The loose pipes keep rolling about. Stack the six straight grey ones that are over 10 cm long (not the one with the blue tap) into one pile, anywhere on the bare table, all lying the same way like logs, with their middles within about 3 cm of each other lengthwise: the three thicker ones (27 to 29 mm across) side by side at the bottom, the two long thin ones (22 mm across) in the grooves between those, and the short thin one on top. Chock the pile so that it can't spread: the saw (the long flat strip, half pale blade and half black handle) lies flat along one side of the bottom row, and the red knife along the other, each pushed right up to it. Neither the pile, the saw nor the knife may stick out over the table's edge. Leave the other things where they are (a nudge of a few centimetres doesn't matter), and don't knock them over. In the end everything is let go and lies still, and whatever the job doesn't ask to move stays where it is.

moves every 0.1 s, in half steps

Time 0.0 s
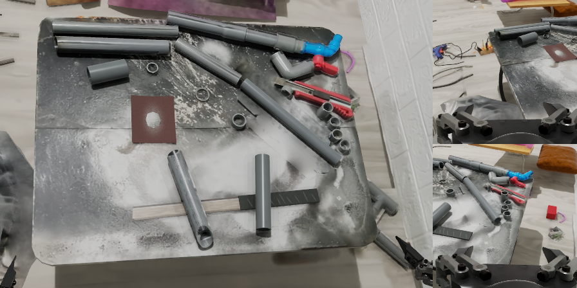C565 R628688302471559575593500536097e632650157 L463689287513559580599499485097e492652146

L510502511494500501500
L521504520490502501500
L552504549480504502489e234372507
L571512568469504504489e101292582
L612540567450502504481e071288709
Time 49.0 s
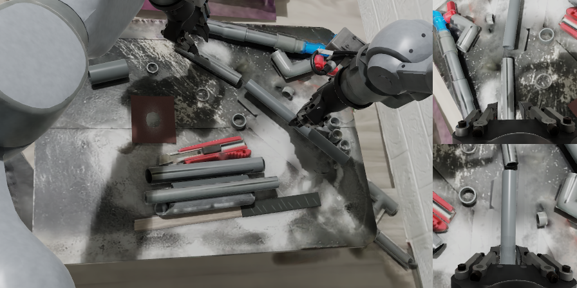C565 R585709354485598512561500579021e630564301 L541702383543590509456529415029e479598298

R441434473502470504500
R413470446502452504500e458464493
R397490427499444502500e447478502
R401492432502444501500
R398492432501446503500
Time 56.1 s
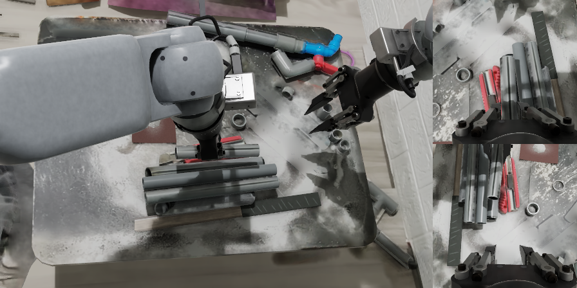C565 R584690343469595495481499598033e651562290 L548700330535593507512503401020e449595283

L496498427492482502500
L493502451493490503500e502456497
L498500480
L499500494
hold
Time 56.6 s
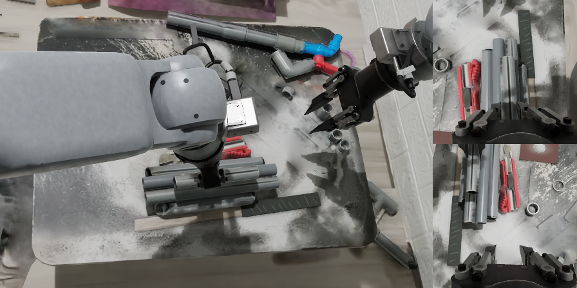C565 R584690343469595495481499598033e651562290 L547700321533594506519499402020e450586283

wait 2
L501512503
L501526503
L500530500
L499526502e525476513
L499516502502500501514e529460513
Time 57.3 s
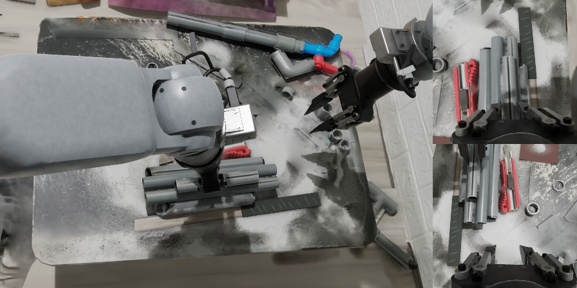C565 R584690343469595495481499598033e651562290 L548705321534594506519499402021e452586284

L492508505503502502508
L496502502500500500505
Le508488503
Le508488503
hold
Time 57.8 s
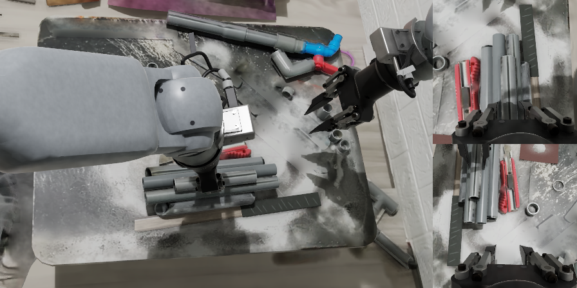C565 R584690343469595495481499598033e651562290 L547706322533594506518500402029e455582285

hold
hold
hold
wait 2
L500484500
L500468500
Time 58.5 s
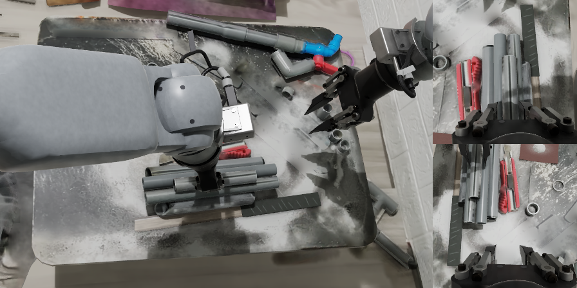C565 R584690343469595495481499598033e651562290 L547704322533594507519500402029e454580284

L489436498e497436479
L479410496e491416466
L432420500502502501510
L392446492500502500510
L379464491500498500516
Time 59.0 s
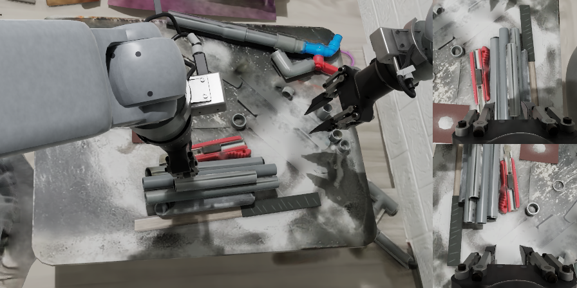C565 R584690343469595495481499598033e651562290 L531687322534594507518501402038e446566273

L390466491500498500510e449462423
L427476492498500499509e477466450
L450484497
L478494498
L493498500
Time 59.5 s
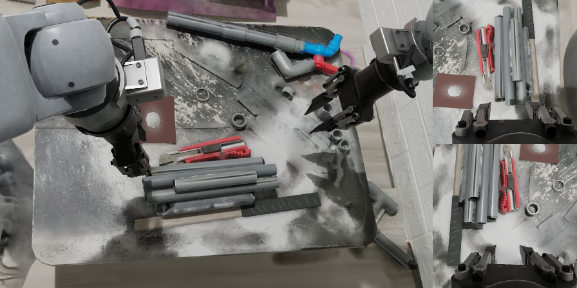C565 R584690343469595495481499598033e651562290 L517683321534594507519500402049e439560262

hold
hold
hold
hold
hold
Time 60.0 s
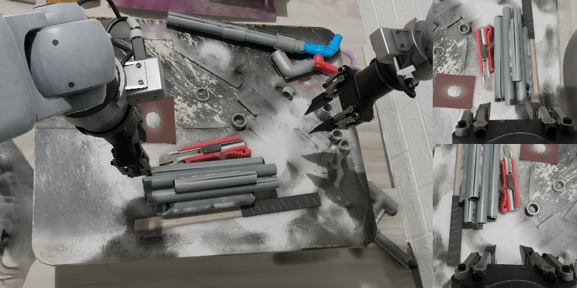C565 R584690343469595495481499598033e651562290 L517683321534594506519500402049e439560262

hold
hold
hold
hold
hold
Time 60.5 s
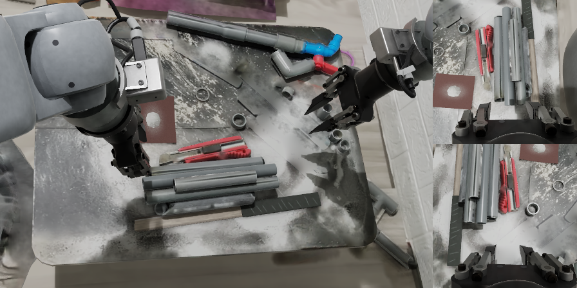C565 R584690343469595495481499598033e651562290 L517683321534594506518500402049e439560262

hold
hold
hold
hold
hold
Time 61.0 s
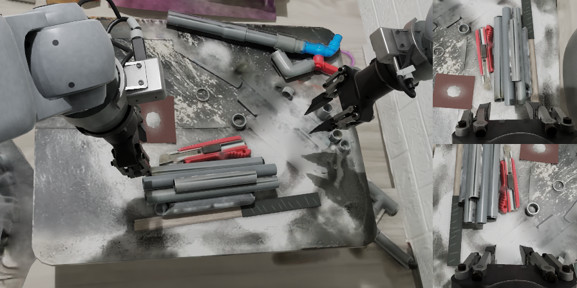C565 R584690343469595495481499598033e651562290 L517683321534594506518500402049e439560262

done
